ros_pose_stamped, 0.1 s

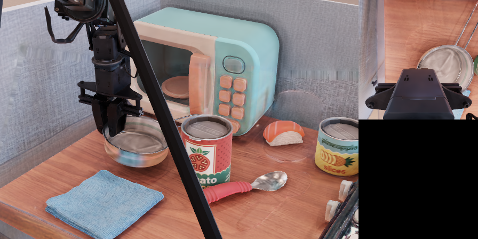R 355 172 49, 0 0 -100, 12 -99 0, 8. Camera -125 -269 411, 72 49 -48, 56 -83 0
pose: {position: {x: 0.3550, y: 0.1721, z: 0.0493}, orientation: {x: 0.998, y: 0.058, z: -0.002, w: 0.002}}
gripper: {position: 0.0077}

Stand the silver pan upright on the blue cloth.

pose: {position: {x: 0.3215, y: 0.2087, z: 0.0668}, orientation: {x: 1.000, y: 0.014, z: 0.008, w: 0.001}}
gripper: {position: 0.0000}
